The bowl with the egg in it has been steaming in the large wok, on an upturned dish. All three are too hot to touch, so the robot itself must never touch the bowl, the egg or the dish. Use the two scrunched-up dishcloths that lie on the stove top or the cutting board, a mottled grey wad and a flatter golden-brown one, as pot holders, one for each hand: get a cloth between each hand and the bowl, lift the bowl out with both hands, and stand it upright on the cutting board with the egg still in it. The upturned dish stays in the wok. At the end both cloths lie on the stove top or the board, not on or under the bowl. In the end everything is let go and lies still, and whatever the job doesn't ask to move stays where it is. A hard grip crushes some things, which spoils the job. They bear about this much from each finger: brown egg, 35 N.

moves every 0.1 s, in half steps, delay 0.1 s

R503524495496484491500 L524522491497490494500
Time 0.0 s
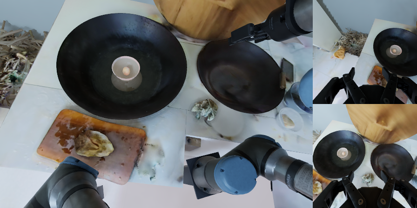C566 R577586342491589545598500521088 L396582302486587547597503524087

R505546487494470483500 L549546479492480486500
R508570482489452475500 L577570470487468479500
R507576479485446473500 L584574465485464478500
R509584475484436472500 L595582462483458477500
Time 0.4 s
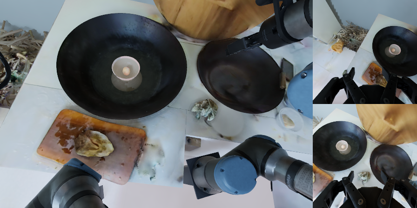C566 R578595339492592539591491540088 L405591298488591540593496537087

R510590474482432471500 L599586460483454477500
R513594473481426473500 L604592458481452477500
R510598474480426475500 L606594455480450479500
R511600472480424479500 L609598454479450481500
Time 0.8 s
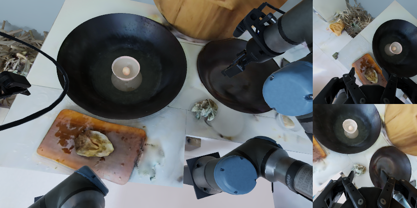C566 R580611335494597525563484576088 L423607291492596526577489563087

R510602474480426482500 L608600456479450484500
R512600475481428485500 L604600458480452486500
R509602475482432487500 L602600459481454489500
R509598475483440490500 L593596463483460490500
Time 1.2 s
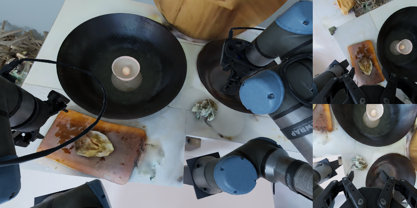C566 R582629330497599511519489598088 L443625283496599512553492585087

R508598477483448493500 L587596465484464491500
R508592482487460495500 L572590470487474495500
R507590483490468497500 L566588473490478497500
R505588487496484500500 L553586480494490499500
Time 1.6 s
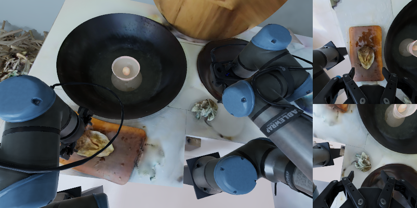C566 R583647326500600501488499599088 L458642276499600502533499594087

R504590489498494499500 L548590481
R503588490 L539588483
R505588491 L538586485
R504572493 L529572489
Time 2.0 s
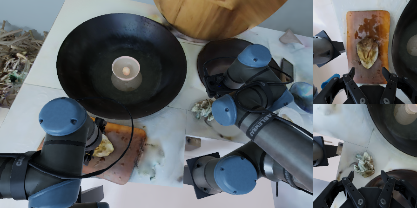C566 R584663324500600500483500599088 L466658273500600500530500595087

R504558493 L524558491
R502530497 L512530495
R501514498 L505512499
hold
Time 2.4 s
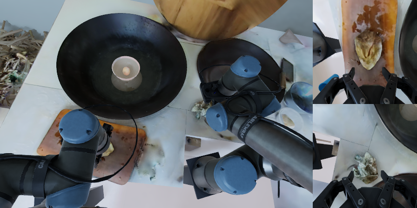C566 R585672323500600500483500599088 L470667272500600500530500595087

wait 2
R496514500500498500500 L503516502
R492530502 L505530503
R490546501500496500500 L508546502
R492550502 L507548504
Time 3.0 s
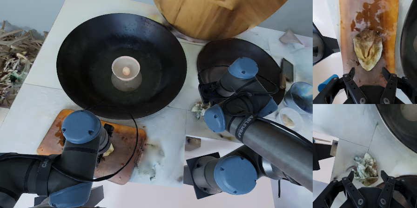C566 R584675323500600500482500598088 L471671272500600500530500595087

R496552500 L502548501
R498552499 L497544498
R499540497 L493530496
R498526499 L492518498
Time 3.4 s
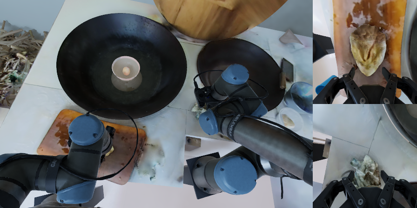C566 R583684324500600500481500598088 L471679272500600500530500595087

R500510500500498500483 L494504499500502500478
R500502500500498500483 L497500498500502500478
R500496500500500500466 L500498500500500500476
R501496498500500500478 L500498500500500500492
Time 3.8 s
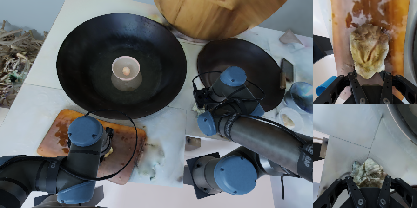C566 R583686324500600500480500598075 L470680272500600500531500595068

R500494500500500500461 L500496500500500500477
R500494500500500500461 L500494500500500500480
R500494500500500500460 L500494500500500500481
R499496502500500500460 L500496500500500500492
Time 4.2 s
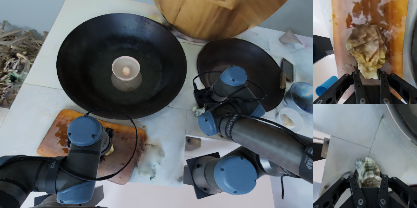C566 R583686323500600500480500598056 L470680272500600500531500595049

R499496502500500500460
R499496502500500500460
R500496500500500500460 L500498500500500500514
R499494502500500500460 L500496500500500500514
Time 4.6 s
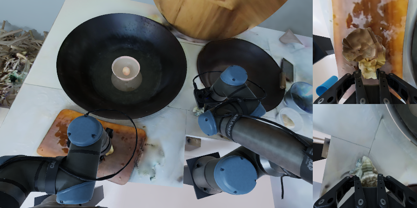C566 R583685323500600500480500598044 L470679272500600500531500595045

R499492502 L500488500500500500532
R499490502 L499482502500502500520
R500490500 L494468503500504500527
R500490500 L490458506500504500513
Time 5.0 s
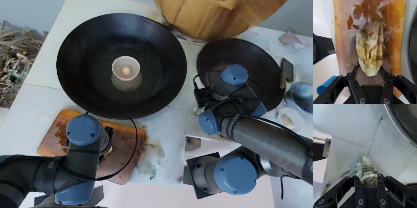C566 R583684323500600500480500598044 L470677272500600499532500595076

R500480500 L476460514502504501509
R499470502 L466470520
R499456502 L451480525500504500500
R499450502 L446480527
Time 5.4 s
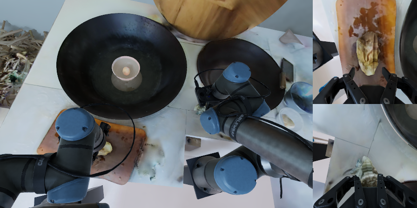C566 R583680323500600500480500598044 L465671275500600500534500594087

R500454500 L451486525
R500462500 L460488521
R500480500 L480494511
R499490502 L491498504
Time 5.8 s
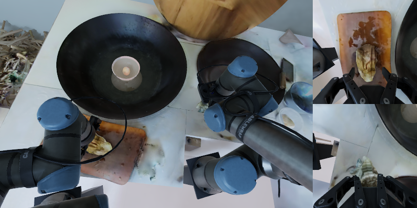C566 R583673323500600500480500598044 L458668279500600500535500594087

hold
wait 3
L509516492
L519530483
L525544480
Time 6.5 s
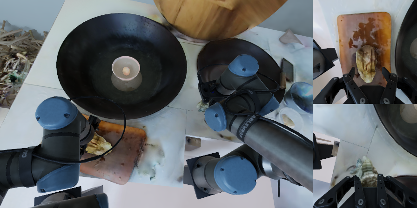C566 R583672324500600500480500598044 L457669278500600500535500594087

L522546482
L513546489
L506542494
L501530498
